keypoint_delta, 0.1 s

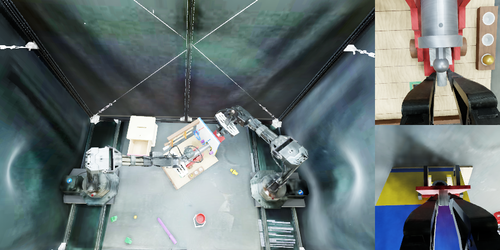R 206 1095 480, -21 97 -16, 58 -1 -82, 12. L -6 1198 331, 29 93 20, 59 -1 -81, 14. Camera 1248, 2 90 44, 100 -2 0

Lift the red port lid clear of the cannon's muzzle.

R500500500503500496497500504 L467502479495500502501500495
